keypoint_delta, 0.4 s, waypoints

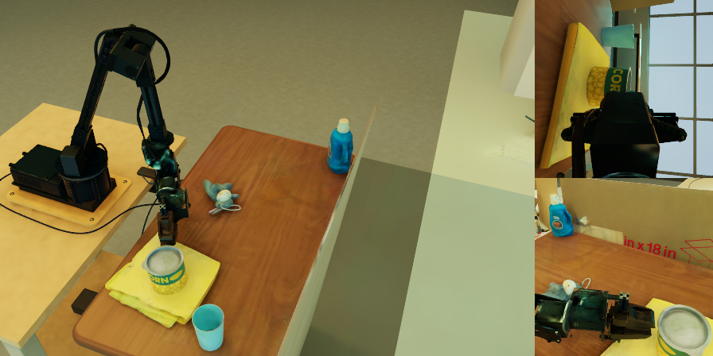R -173 665 585, 13 13 -98, -1 -99 -14, 11. Camera 730, 0 67 74, 100 0 0

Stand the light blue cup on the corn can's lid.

R513442499484556520473545502
